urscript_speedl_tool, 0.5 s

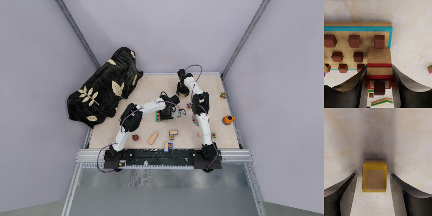R 156 964 655, 5 97 22, 98 -1 -19, 53. L -22 936 424, 1 100 1, 4 1 -100, 31. Camera 979, -2 88 48, 100 2 0

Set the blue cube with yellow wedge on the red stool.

speedl(in_tool([0.000, -0.001, 0.000, 0.00, 0.00, 0.00]), a=5) # right
rq_move(98) # right
speedl(in_tool([-0.001, 0.000, -0.002, -0.01, -0.01, 0.00]), a=5) # left
rq_move(255) # left
